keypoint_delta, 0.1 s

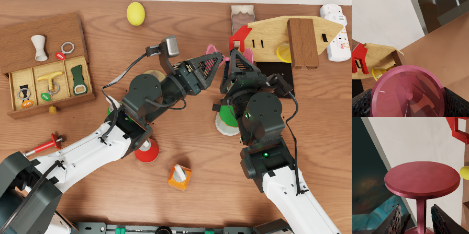R 128 593 339, -17 10 98, -22 97 -14, 29. L 79 586 334, 77 -4 64, 28 -87 -40, 64. Camera 869, 0 95 32, 100 0 0

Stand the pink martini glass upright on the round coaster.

R507499466502498501502507499 L494498503491544516511470483
